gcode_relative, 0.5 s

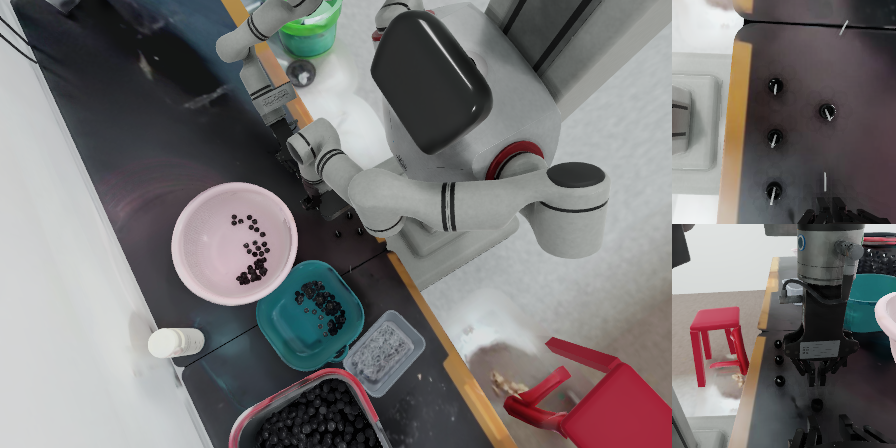R 218 -172 48, -1 87 -50, 100 1 0, 23. L 222 -76 26, 0 5 -100, 100 5 0, 8. Camera 346 219 1046, -13 -22 -97, -86 50 0

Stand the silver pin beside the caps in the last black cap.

T1 G91 G1 X0.9 Y-0.3 Z0.3 A-0.1 B0.0 C0.0 S22.0
T2 G91 G1 X-0.6 Y1.1 Z-1.0 A-0.1 B0.0 C0.0 S6.0
